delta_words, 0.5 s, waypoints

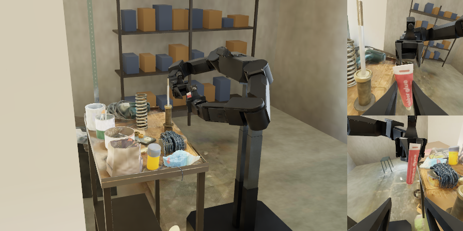R 69 577 1894, 34 20 -92, -94 16 -31, 49. L 87 559 1778, -32 0 95, 93 -19 31, 21. Camera 767, 0 34 94, 100 0 0

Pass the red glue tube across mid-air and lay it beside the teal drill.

R tipaway 0 open 1 L up 18 away 36 tipaway 4 cw 2 tipleft 3 close 14
